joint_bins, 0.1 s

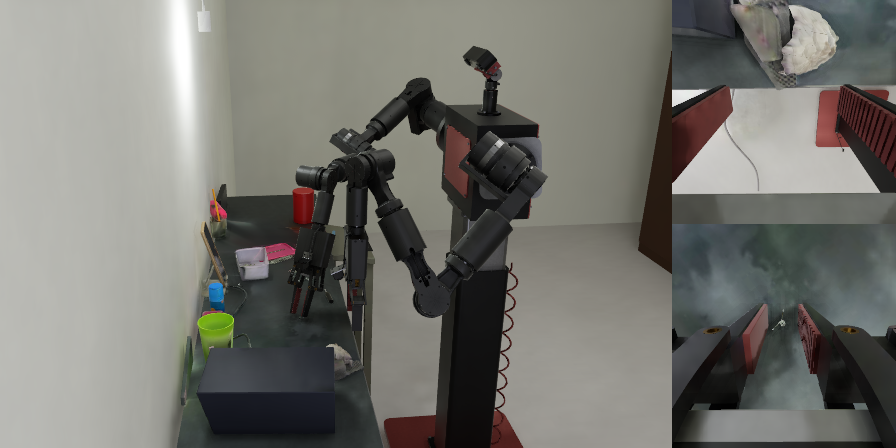R joints -18 108 68 -34 26 66 0, 491 224 28, 26 36 -90, 81 -59 0, 27. L joints 50 71 -95 -113 -47 143 -49, 376 471 121, 1 2 -100, -1 -100 -2, 86. Camera 548 1776 839, -9 -93 -34, -100 10 0

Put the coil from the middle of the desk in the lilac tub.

127 128 128 129 128 127 128 84 128 128 128 128 128 128 128 255
